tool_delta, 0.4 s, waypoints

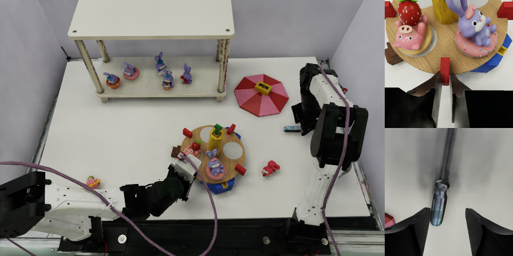R 386 890 559, 35 94 -2, 16 -8 -98, 50. L -11 845 350, 55 39 73, 79 4 -61, 12. Camera 942, -1 85 53, 100 1 0

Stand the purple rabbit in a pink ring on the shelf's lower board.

R501500474513508427501 L499486504464501515489
